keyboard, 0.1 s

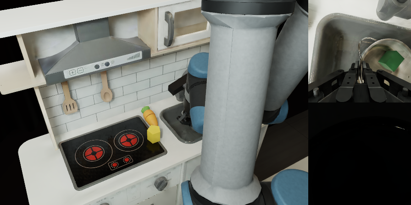R 126 637 692, 1 95 32, 79 -20 58, 6. Camera 641, 0 63 78, 100 0 0

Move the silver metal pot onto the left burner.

> a14 r15 s18 q2 x6
